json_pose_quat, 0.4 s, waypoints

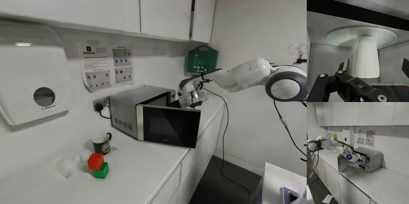R 822 -11 131, 79 37 -48, -43 90 0, 87. Camera 301 697 549, 60 -72 -36, -77 -64 0
{"arm": {"position": [0.822, -0.011, 0.131], "rotation": [0.496, -0.189, 0.840, 0.111], "gripper": 0.087}}

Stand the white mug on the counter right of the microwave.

{"arm": {"position": [0.857, -0.002, 0.128], "rotation": [0.501, -0.177, 0.840, 0.107]}}
